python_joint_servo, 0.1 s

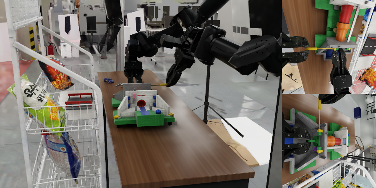R joints -31 -46 44 -69 -19 -6 65, 454 -187 65, 7 80 -60, 100 -9 0, 7. L joints -33 20 -70 -113 110 11 71, 321 -153 113, 30 -45 -84, -7 -89 45, 8. Camera 698 1046 438, -20 -94 -29, -98 21 0
right.servo_j([-0.539, -0.810, 0.760, -1.208, -0.335, -0.100, 1.132])
right.gripper.move(0.007)
left.servo_j([-0.584, 0.342, -1.225, -1.981, 1.913, 0.200, 1.237])
left.gripper.move(0.008)

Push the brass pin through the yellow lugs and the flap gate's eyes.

right.gripper.move(0.000)
left.servo_j([-0.594, 0.339, -1.220, -1.963, 1.922, 0.208, 1.229])
left.gripper.move(0.000)
